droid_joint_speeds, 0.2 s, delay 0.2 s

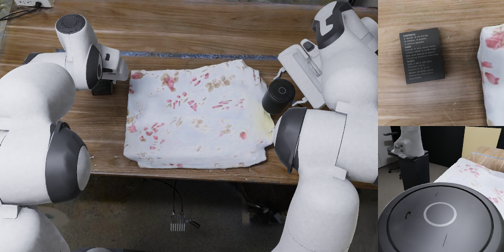R joints 4 36 -26 -97 43 78 -113, 532 -298 194, -41 71 -58, 86 51 2, 76. L joints -6 17 9 -124 -4 142 54, 567 279 163, 2 1 -100, -6 -100 -1, 76. Camera 59 -17 1115, 35 1 -93, 3 -100 1

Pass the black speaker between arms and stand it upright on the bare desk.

[-0.37, 0.46, 0.06, 0.58, -0.04, -0.13, -0.13, 0.08, 0.04, 0.24, -0.02, 0.08, -0.05, 0.16, -0.01, 0.00]
